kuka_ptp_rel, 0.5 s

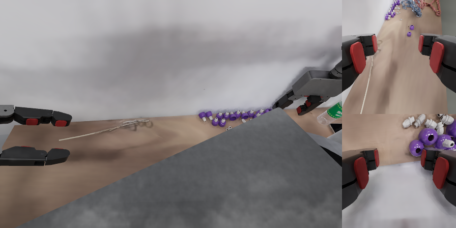R joints 117 4 37 85 94 -59 21, 313 -808 45, 9 -5 -99, 50 87 0, 106. L joints -138 -54 117 -92 -102 96 57, 471 189 309, -13 -78 -61, -98 19 -4, 106. Torso joints 582. Base. Head -25 55. Camera 126 -28 778, 50 -22 -84, -42 -91 -1

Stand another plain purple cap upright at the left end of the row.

R: PTP_REL {A1 -0.56, A2 -0.05, A3 -0.89, A4 -0.85, A5 1.00, A6 1.25, A7 -0.02}
L: GRIP(105.6)
